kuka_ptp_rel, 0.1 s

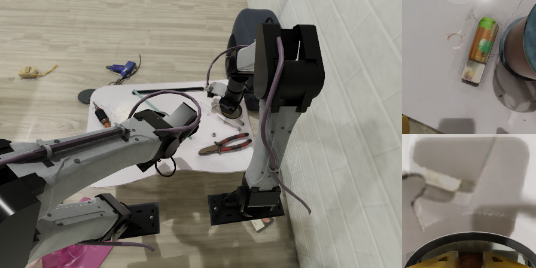R joints -5 125 72 -38 1 -60, 363 -205 1, -1 0 -100, 82 -57 -1, 14. L joints -46 79 36 -43 -23 -83, 192 73 96, 34 24 -91, 61 -79 2, 83. Camera -22 -4 650, 40 -11 -91, -13 -99 7

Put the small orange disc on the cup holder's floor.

R: GRIP(0.0)
L: PTP_REL {A1 -1.04, A2 0.07, A3 -2.54, A4 3.67, A5 -1.44, A6 1.52}
L: GRIP(84.0)
